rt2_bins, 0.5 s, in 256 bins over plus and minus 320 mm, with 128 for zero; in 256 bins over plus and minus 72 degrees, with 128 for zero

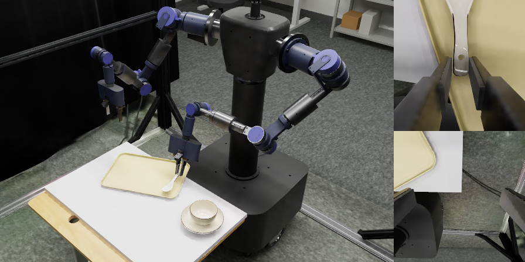R 423 -474 199, 2 1 -100, 0 -100 -1, 90. L 397 -52 47, 36 6 -93, 17 -99 0, 18. Camera 1499 1040 1343, -62 -55 -56, -67 75 0

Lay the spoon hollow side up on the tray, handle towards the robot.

0 128 128 128 128 128 128 1 129 128 126 128 128 128 255
